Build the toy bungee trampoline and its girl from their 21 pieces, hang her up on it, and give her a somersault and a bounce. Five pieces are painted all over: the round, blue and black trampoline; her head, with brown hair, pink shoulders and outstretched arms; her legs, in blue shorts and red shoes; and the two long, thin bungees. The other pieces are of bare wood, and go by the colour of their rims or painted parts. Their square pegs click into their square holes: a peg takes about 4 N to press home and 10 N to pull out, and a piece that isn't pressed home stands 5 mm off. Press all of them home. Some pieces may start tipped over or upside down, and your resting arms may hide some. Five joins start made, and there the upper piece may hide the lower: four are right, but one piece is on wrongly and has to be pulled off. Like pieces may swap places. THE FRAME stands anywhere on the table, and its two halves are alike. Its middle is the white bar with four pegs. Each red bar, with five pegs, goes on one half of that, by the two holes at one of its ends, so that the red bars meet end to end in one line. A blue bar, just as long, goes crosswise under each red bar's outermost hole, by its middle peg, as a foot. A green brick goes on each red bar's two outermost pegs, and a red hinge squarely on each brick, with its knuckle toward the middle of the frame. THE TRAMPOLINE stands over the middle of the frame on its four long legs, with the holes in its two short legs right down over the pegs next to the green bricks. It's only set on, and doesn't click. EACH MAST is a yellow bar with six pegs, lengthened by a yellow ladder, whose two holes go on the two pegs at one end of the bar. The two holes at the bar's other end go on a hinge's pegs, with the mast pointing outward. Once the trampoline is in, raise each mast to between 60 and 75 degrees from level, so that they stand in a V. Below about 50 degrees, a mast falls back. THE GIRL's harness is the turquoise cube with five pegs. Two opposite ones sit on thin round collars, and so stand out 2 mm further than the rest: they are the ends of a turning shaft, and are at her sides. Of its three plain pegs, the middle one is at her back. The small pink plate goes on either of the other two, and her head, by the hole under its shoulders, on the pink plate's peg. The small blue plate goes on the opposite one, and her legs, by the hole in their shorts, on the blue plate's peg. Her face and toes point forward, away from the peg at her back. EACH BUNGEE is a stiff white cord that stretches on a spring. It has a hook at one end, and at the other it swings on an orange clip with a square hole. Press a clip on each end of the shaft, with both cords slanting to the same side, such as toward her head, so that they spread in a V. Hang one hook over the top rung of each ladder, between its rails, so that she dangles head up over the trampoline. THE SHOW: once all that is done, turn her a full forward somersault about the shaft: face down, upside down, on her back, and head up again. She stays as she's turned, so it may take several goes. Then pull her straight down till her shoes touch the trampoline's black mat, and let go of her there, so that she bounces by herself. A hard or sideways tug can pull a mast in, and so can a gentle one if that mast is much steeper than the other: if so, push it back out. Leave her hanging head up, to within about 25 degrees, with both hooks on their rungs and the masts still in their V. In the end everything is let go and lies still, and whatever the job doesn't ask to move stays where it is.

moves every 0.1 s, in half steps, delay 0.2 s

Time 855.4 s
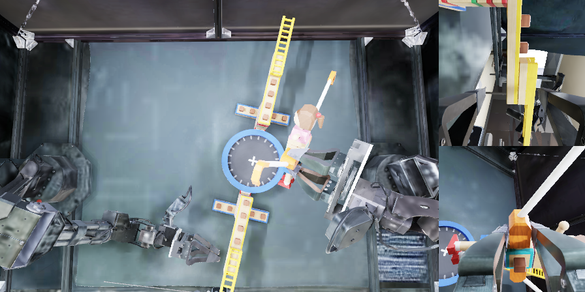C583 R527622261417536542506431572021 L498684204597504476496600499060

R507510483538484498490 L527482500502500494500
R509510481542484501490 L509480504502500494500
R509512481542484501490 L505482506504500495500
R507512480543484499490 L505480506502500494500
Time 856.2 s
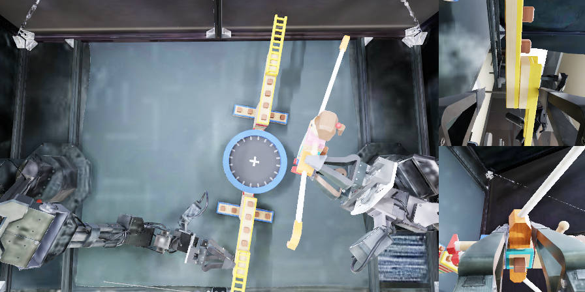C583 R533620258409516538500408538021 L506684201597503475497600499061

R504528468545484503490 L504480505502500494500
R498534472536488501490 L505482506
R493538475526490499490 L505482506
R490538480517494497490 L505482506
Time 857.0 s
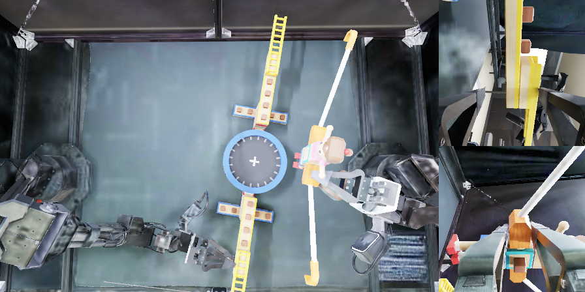C583 R536624253404498527503400503021 L506684201597503475497600500061

R489530487511496495490 L504482505
R490526490506498495490 L504482505
R490522493 L504482505
R490520493 L503482502
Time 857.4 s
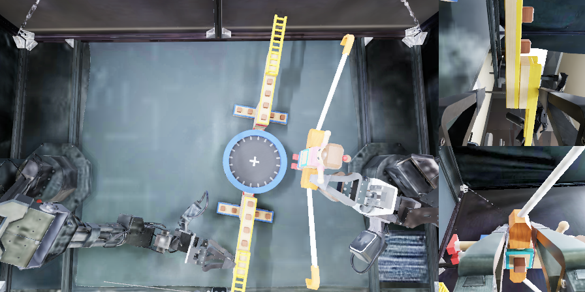C583 R536626252403496525504400499021 L506684201597503475497600500061

R490520493 L501484498
R490520493 L500488497
R490520493 L500488497
R490520493 L500488497
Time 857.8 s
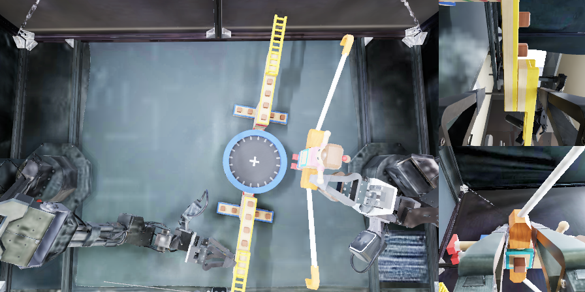C583 R536627252403496524504400498021 L507684202597502476498600500061

R490520493 L500488497
R490520493 L500492500
R490520493 L500496500
R490520493
R492516494
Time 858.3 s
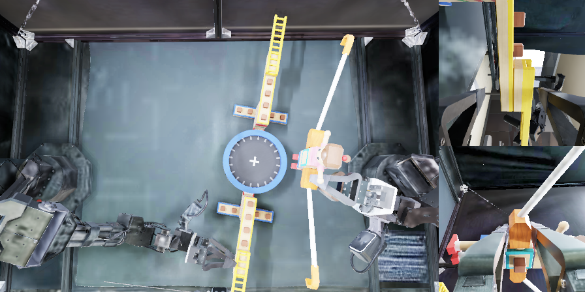C583 R536627252403496525504400498021 L507683202597501476499600500061

R494514495
R494514495
R493514493 L500472503489502502500
R495514494 L501446506478502506500
R494512495 L504440515469500509500
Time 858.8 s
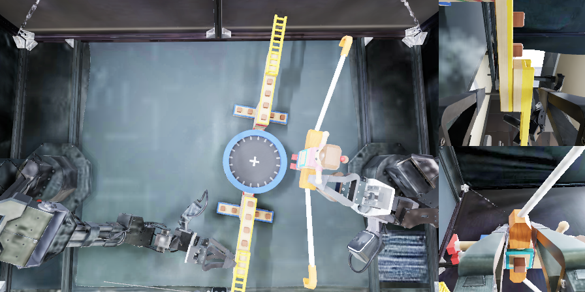C583 R536627252403496525504400498021 L507682202597501476499600499061

R494514495 L504448522462500512500
R494514495 L503452527460500511500
R494512495 L505454531462500512500
R495512494 L505458534462500512500
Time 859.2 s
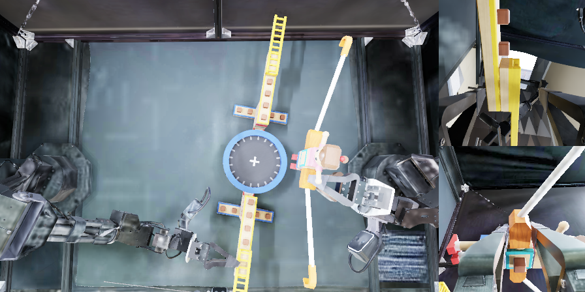C583 R536628252403496525503400498021 L508671204597500476494598479061

R494512495 L506460536459500512500
R494512495 L506464539459500512500
R494512495 L507466542462500512500
R494512495 L509470546462500512500
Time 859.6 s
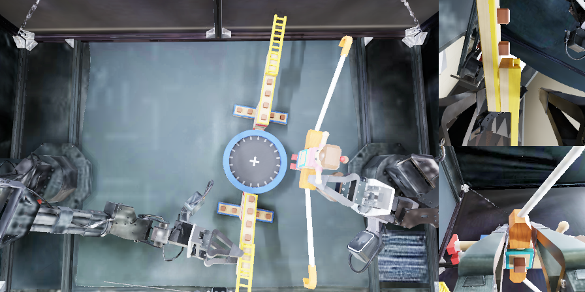C583 R536628252403496525503400498021 L509663210597500475488589455061

R494512495 L510472547462500512500
R494512495 L512474551460498511500
R494512495 L514474555460498511500
R494512495 L514478552463498510500
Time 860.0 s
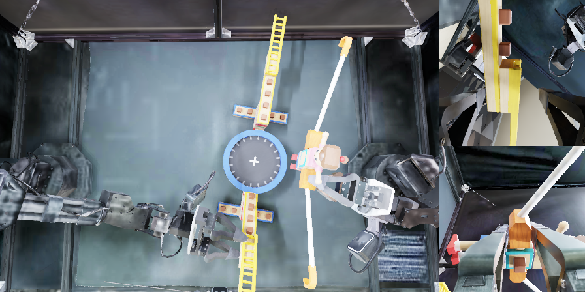C583 R536628251403496525503400498021 L510657217597501475482574435061

R495510496 L515480548469498509500
R495508496 L513486539473498507500
R495508496 L510492527484500505500
R497508498 L509496521488500503500
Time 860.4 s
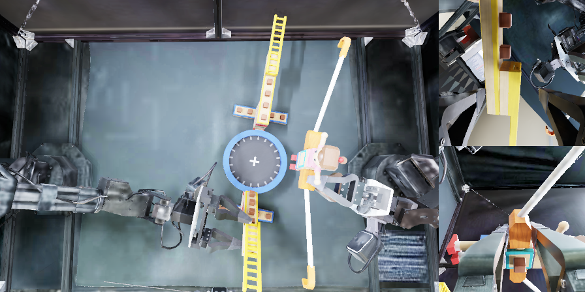C583 R536628251403497525503400498021 L512653224597501475479557421061

R498506499 L509496521485498504500
R498506499 L509496521485498504500
R498504499 L508496523485498504500
R498504499 L508496523485498504500
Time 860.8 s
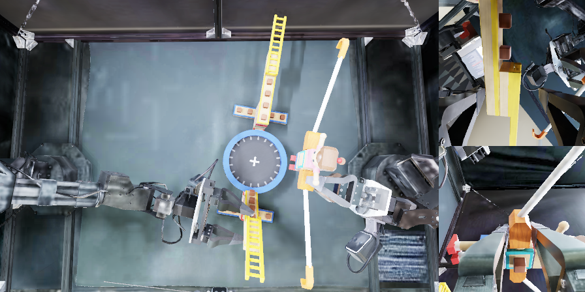C583 R535629251403497525502400498021 L513652227597502474477550416061

R498504499 L510496524485498504500
R498504499 L509496521488498503500
R498504499 L507498515493498503500
R498504499 L505498511
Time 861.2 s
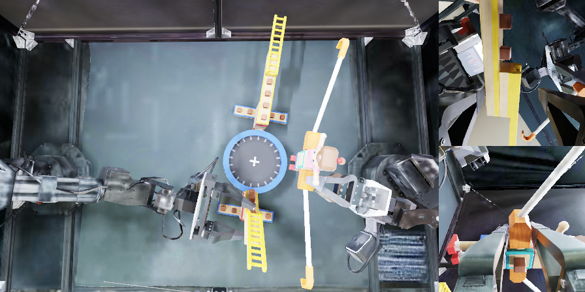C583 R535629251403497525502400498021 L514651230597502474476543413061

R498504499 L505498506
R498504499 L507500507
R498504499 L504500508
R498504499 L504500508
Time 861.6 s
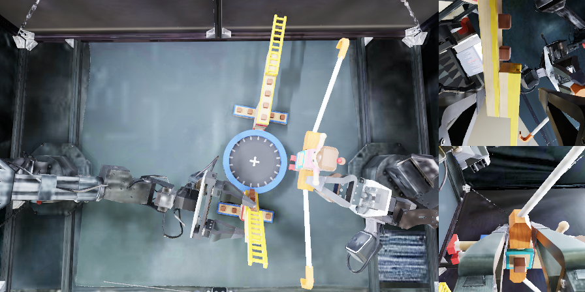C583 R535629251403497525502400498021 L514651231597502474476542413061

R498504499 L505500506
R498504499 L505500506
R498504499 L505500506
R498504499 L505500506
R498504499 L505500506
R498504499 L505502506
R498504499 L503504502
R498504499 L502504501
R498504499 L502504501
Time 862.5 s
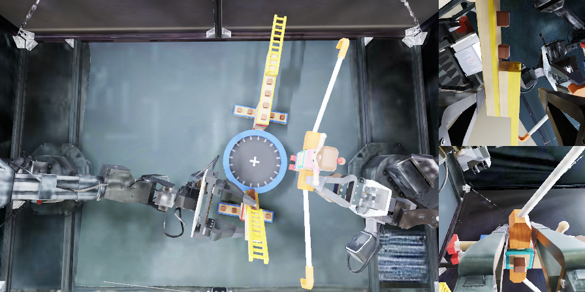C583 R535629251403497525502400498021 L514650232597501475477541412061

R498504499 L502504501
R498504499 L502504501
R498504499 L502504501
L502504501
L502504501
L502504501
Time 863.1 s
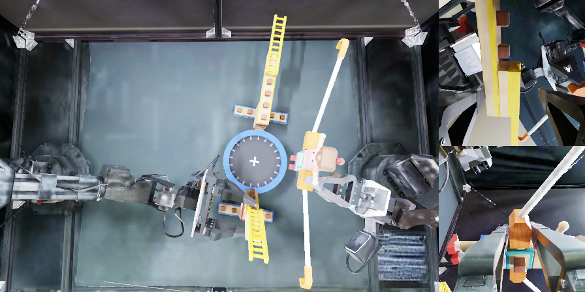C583 R535629251403497525502400497021 L514650232597501475477541412061

L502504501
L500504500
L500504500
hold
L475508497
L455510494
L447510491
L450504494
L456504493
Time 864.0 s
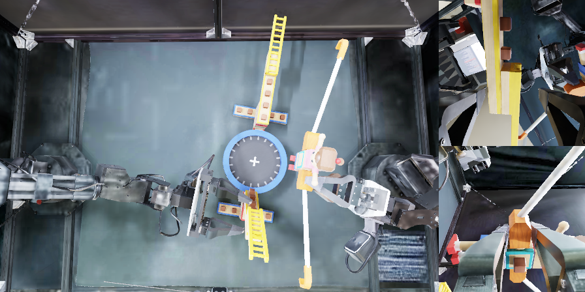C583 R535629251403497525502400497021 L511652233597502476478540411061

L463502493
L469504495
L472504494
L474504496
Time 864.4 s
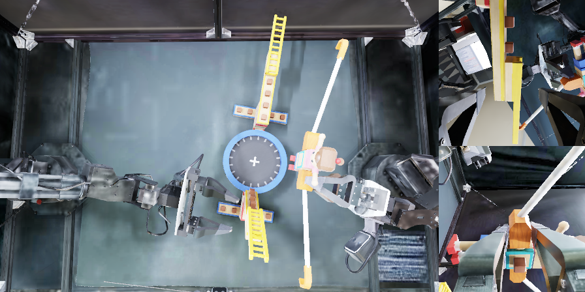C583 R535629251403497525502400497021 L505651233597501477478539411061

L475504497
L476506500
L480508500
L485506497
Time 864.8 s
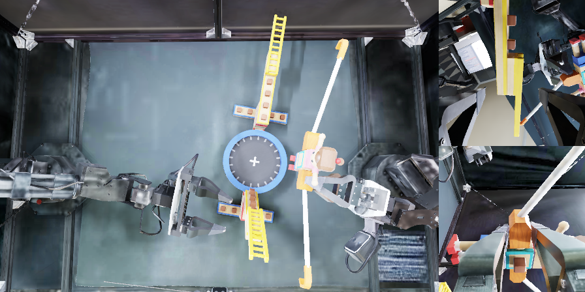C583 R535629251403497525502400497021 L502651233597501476478540411061

L489508495
L491506496
L492506494
L492506494
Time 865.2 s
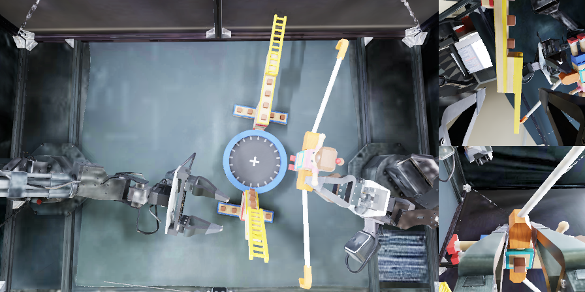C583 R535629251403497525502400497021 L500651234597501476478540411061

L491508496
L492508494
L492508494
L494506495
L494506495
L494506495
L494508495
L494506495
L494508495
L494506495
L494508495
L494506495
L494508495
L494506495
L494508495
L494506495
L494508495
L494506495
L494508495
L494506495
L502510524514496498500
L513510554526490494500
L512510548525492496500
L520512551525492496500
L527518554530492497500
L525518548527492497500
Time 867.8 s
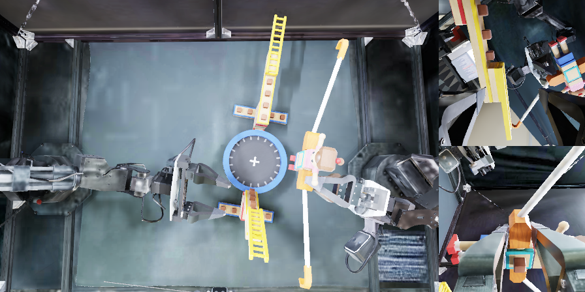C583 R535629251403497525502400497021 L502652242598501481484550415061

L524518555527492497500
L528520557530492497500
L524520555527492497500
L524520559527492497500
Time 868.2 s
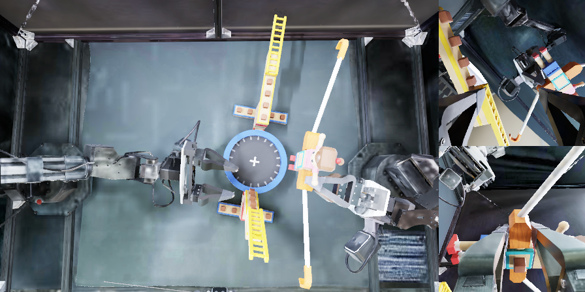C583 R535629251403497525502400497021 L507654252599501487489564424061

L525522560530492497500
L522524558528492498500
L519524563528490498500
L517526565528492498500
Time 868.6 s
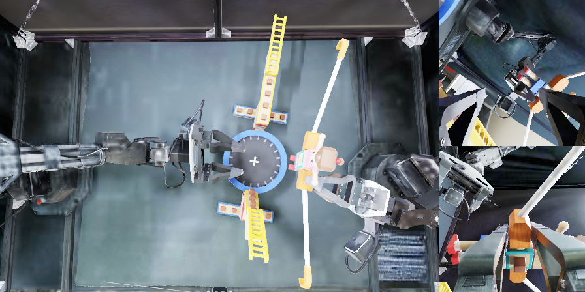C583 R535629251403497525502400497021 L511658264600501494495575434061

L517526562527492500500
L516526566527492500500
L515528568529492501500
L512530568529492501500
